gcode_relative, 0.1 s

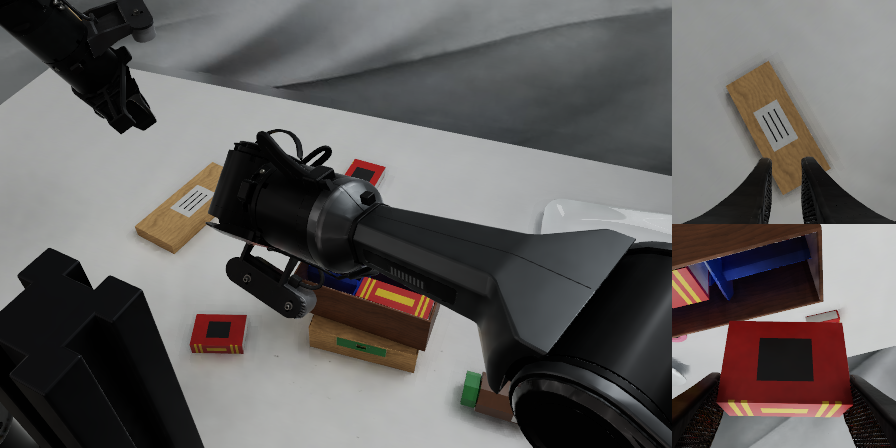R 305 57 180, 67 -1 -75, 23 96 18, 64. L 370 324 217, 40 -20 -89, -67 -73 -13, 15. Camera -100 -86 616, 66 23 -72, 32 -95 0

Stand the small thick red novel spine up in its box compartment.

T1 G91 G1 X-3.3 Y0.3 Z-3.8 A-1.9 B0.3 C1.9 S53.4
T2 G91 G1 X0.0 Y0.0 Z0.0 A0.0 B0.0 C0.0 S15.1
